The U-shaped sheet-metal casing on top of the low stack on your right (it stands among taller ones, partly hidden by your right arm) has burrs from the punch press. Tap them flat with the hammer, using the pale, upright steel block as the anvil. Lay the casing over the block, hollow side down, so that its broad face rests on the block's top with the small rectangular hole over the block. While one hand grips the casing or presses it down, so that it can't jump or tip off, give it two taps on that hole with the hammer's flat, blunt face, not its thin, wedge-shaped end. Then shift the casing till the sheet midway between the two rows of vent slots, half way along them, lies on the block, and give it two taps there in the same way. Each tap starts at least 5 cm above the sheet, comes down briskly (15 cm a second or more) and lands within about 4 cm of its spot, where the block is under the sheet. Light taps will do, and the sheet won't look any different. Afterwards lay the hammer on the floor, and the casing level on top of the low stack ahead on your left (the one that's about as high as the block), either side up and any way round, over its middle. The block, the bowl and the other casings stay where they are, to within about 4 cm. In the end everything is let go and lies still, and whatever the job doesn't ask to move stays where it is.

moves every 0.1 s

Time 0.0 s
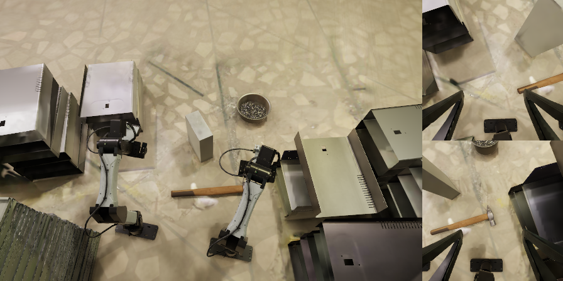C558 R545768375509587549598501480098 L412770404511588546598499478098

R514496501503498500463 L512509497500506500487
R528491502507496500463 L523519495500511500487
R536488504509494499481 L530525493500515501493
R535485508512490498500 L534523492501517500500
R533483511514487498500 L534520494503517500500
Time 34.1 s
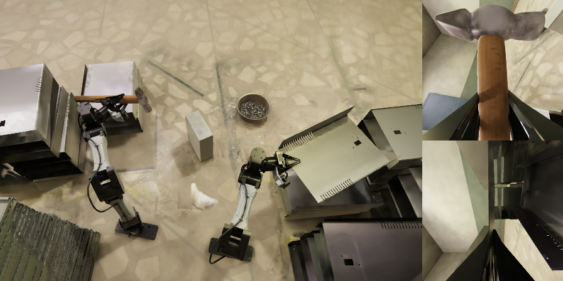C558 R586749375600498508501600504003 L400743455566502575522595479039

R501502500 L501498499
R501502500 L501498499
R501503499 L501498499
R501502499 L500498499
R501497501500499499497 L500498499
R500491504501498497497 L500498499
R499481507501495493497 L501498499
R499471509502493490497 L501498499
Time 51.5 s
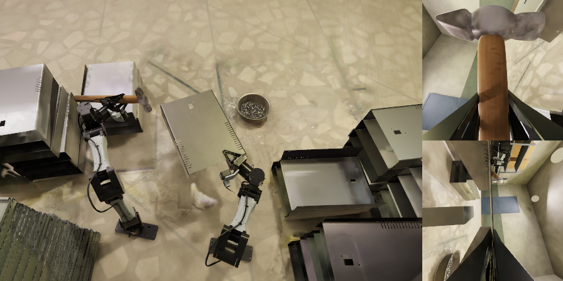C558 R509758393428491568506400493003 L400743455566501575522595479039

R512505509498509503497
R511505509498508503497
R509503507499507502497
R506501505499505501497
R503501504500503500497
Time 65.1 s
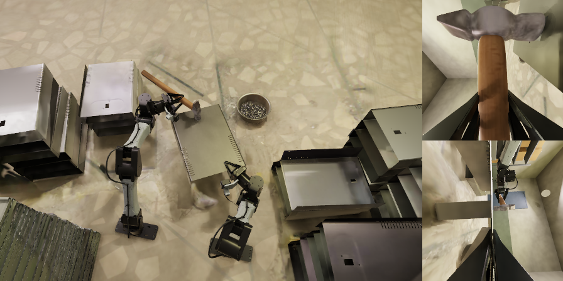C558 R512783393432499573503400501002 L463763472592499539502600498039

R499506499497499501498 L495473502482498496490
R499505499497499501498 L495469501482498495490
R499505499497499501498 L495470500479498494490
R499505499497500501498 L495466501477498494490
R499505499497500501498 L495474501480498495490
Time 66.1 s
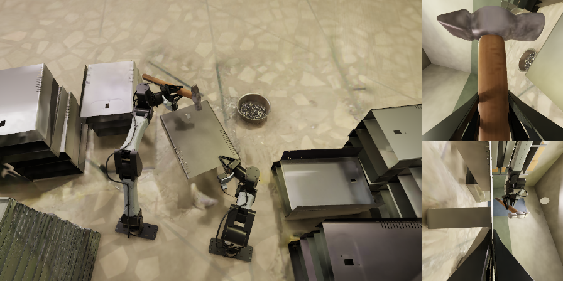C558 R505783401424498565502400499002 L464752472591503541511595470039

R501503552498507501498 L503481469
R503503556498509501498 L504470464504499499490
R505503555498511501498 L504468464505500499490
R508503553498513501498 L503472467505500499490
R512504548498515501498 L502479474505500499490
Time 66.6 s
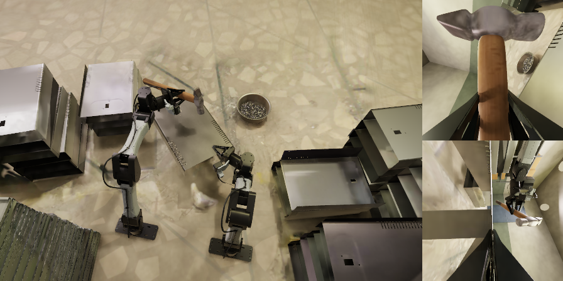C558 R498783414418498557501400498002 L467749464591503541511594469039

R515504545498516501498 L501485476504500499490
R517505542498517501498 L500489478
R518505539499517501498 L500489479
R520505534499518501498 L500486478503499500490
R522505530499518500498 L500482477504499500490
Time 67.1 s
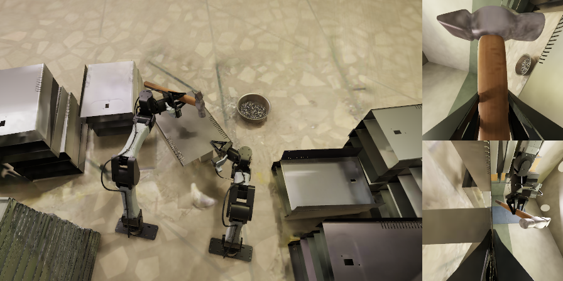C558 R496782420417498555502400499003 L468750461591504542511594468039

R523506527499518500497 L500481476504500499490
R523506527499518500498 L500481476505500499490
R523506527499518500498 L501484477504500499490
R523506527499518500498 L500485479504500500490
R523506527499518500498 L499486482504500500490
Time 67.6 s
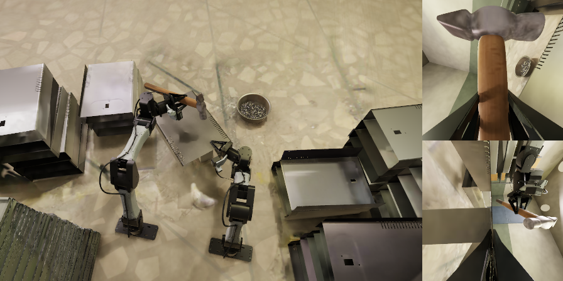C558 R496782420417498555502400499003 L470749457591504542511594468039

R523506527499518500498 L498486485504500499490
R523506526499518500498 L497487486504500500490
R522505523499518500497 L496488487504500500490
R520505521499517500497 L496487487504500500490
R520505520499516500497 L496487487504500500490
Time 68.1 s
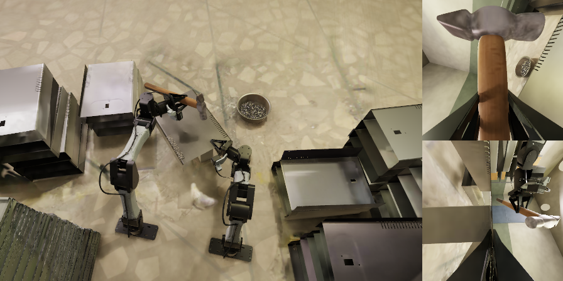C558 R496782421417498556502400499003 L470749457591504542511594469039

R520505519499516500497 L497487487504500500490
R519505519499516500498 L497487487504500500490
R519505519499516500498 L497487487504500500490
R519505519499516500498 L496487487504500500490
R519505519499516500498 L496487487504500500490
R520505519499516500498 L497488488504500500490
R520505519499516500498 L497490490503500500490
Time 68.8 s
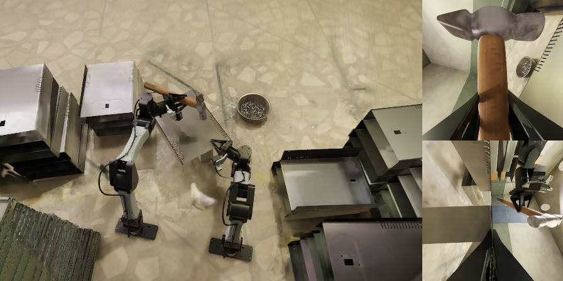C558 R496782421417498556502400499003 L469747456591503542511595470039

R519505519499516500498 L498493491
R519505519499516500498 L498494492
R520505519499516500498 L498494492
R520505519499516500497 L498494492
R519505519499516500498 L498495492
R519505519499516500498 L498495492
R519505519499516500498 L498494493
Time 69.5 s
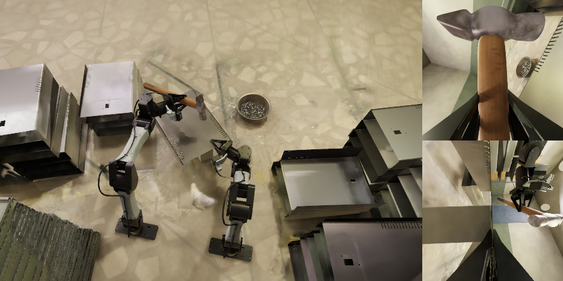C558 R496782421417498556502400499003 L469747455591503542511595470039

R519505519499516500498 L498494494
R520505519499516500498 L499495495
R519505519499516500497 L498495495
R519505519499516500498 L498495495
R519505519499516500498 L499495495
R519505519499516500498 L499495495
R520505519499516500498 L498495495
R520505519499516500498 L498495495
R519505519499516500498 L499495495
R519505519499516500498 L499495495
R519505519499516500498 L498495495
R500500500500500500498 L500500500500500500490
hold
R502500501
R503500502
R504493502504502499497
R504485502508502499498
R504477502512503498498
R504470501515503497498
R506463502519505497498
R507455503523506496498
R510451504525508496498
R512447506527510496498
R515446508527511496498
R516445510528513496498
R518444512528514496498
R520443514528516496498
R521449515525516497497
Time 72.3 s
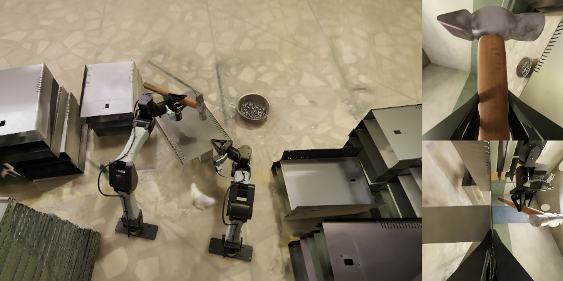C558 R496782422417498556502400499003 L469747455591503542511595470039

R521455516522517497498
R521465517518516498497
R521473517514516498498
R520479518511515498498
R520479517511515498497
R520484518509515499498
R520487518507515499498
R520490518506515499498
R520493518504515499497
R520496518503515500498
R520499518502515500498
R520502518500515500498
R520502518500515500497
R520502518500515500497
R520502518500515500498
R520502518500515500498
R520502518500515500498
R520502518500515500498
R520502518500515500498
R520502518500515500498
R520502518500515500498
R520502518500515500498
R520502518500515500498
R520502518500515500498
R520502518500515500498
R520502518500515500498
R520502518500515500498
R520502518500515500498
R500500500500500500498
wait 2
R504500502
R509494507503506500498
R515488511506510499497
R520482515509514499498
R526476519511517499498
R534470523514522499498
R542463527517527499498
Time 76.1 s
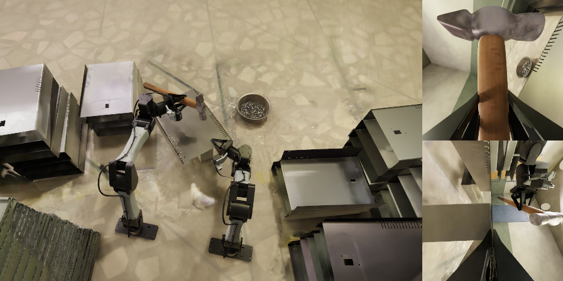C558 R497782423418498558502400499003 L469747455591503542511595470039

R542463527517528499497
R541464526516527499498
R537464523516524498498
R532464519517521498497
R529464516518519497498
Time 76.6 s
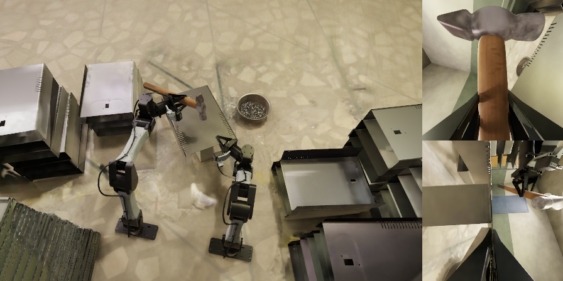C558 R503782427427498568504400501002 L469747455591503542511595470039

R527463514518518496498
R527463514519518495498
R527462514519518495498
R522469511516515495498
R517477509514512495498
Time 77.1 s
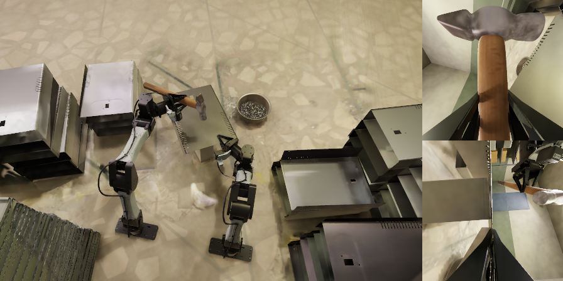C558 R504783429429498571505400502002 L469747455591503542511595470039

R510482505512507495498
R505486502510504496498
R501490500508502496498
R501490500509502496498
R498492499508500496498
R498493498508500496498
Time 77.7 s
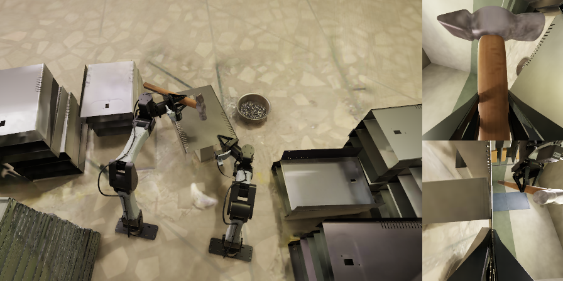C558 R504783429429498571505400503002 L469747455591503542511595470039

R497495497507499495498
R495496495507498495498
R493498494506496496498
R491500493505495496498
R489501492505494496498
R489501492505494496498
R490501492505495496498
R490501492505495495498
R490501492505495495498
R490501492505495495498
R490501492505495496498
R490501492505495496498
R490501492505495495498
R490501492505495495498
R490501492505495495498
R490501492505495495498
R490501492505495496498
R490501492505495496498
R490501492505495495498
R490501492505495495498
R495501497507498492498 L502512501501500500490
R500501501508500488498 L504523503502500500490
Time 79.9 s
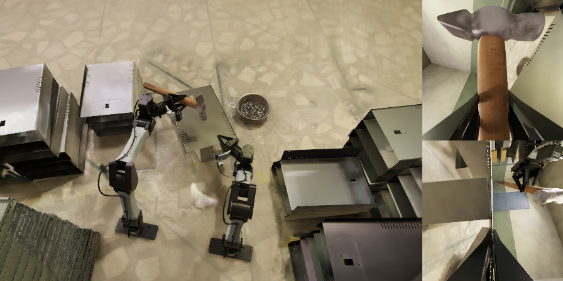C558 R504783429429498571505400503002 L469748455591503542511595470039

R500501501508500488498 L503537503505500501490
R499501500507501489498 L503544503508500503490
R499502499506501492498 L501545503516500506490
R499502499505502493498 L500543503524500508490
R499502499505502494498 L501542504529500510490
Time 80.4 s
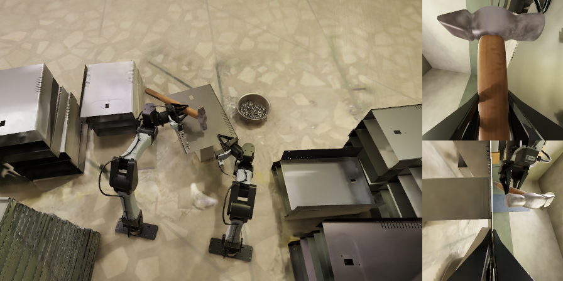C558 R504782429428500570501400501002 L470764454591504542505598480039

R499502499505502494498 L501545505531500511490
R499502499505502494498 L501550507528500511490
R499502499505502494498 L502557509524500510490
R499502499504502494498 L501546510509499508490
R499503499504502495498 L501537514493498505490
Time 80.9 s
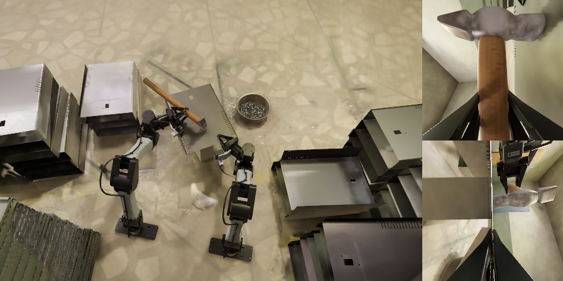C558 R504782429429500570500400500002 L470763450592492539501599516039

R499503499504502495498 L500528516481498503490
R499503499504501495498 L499524517479498503490
R499502499504502495498 L499509515477498500490
R499502499504502495498 L499492513477498497490
R499503499504502495498 L499475511477498495490
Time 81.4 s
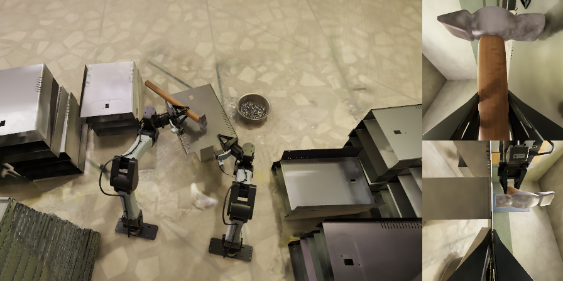C558 R504782429429500570500400500002 L471763453592500540501600498039

R499503499504501495498 L498473510482498495490
R499503499504502495498 L498467508482498494490
R499502499504502495498 L498465505481498493490
R499503499504502495498 L498460504479498493490
R499503499504501495498 L497465504482498494490
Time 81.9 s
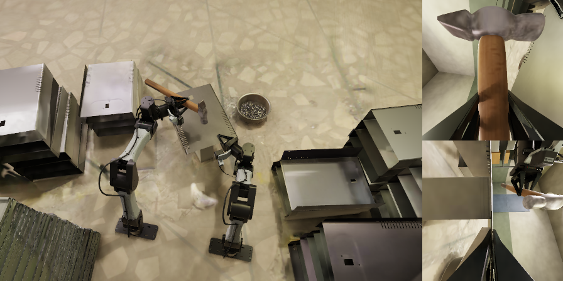C558 R504782429429500570500400500002 L471749454592500540508598482039

R499503499504501495498 L497478503487498496490
R499502499504502495498 L498495504490499497490
R499503499504502495498 L498521505491499499490
R499503499504502495498 L498536505493499499490
R499502499504502495498 L498549505497499501490
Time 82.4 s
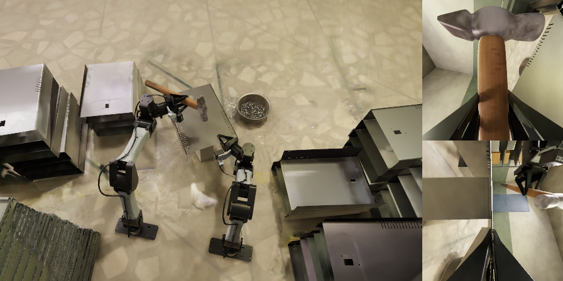C558 R504782429429500570500400500002 L471749454592501540510596474039

R499503499504502495498 L498554505501499503490
R499503499504501495498 L498548505512499506490
R499503499504502495498 L499542505523499508490
R499502499504501495498 L499542505529499510490
R499502499504502495498 L499547506530500511490
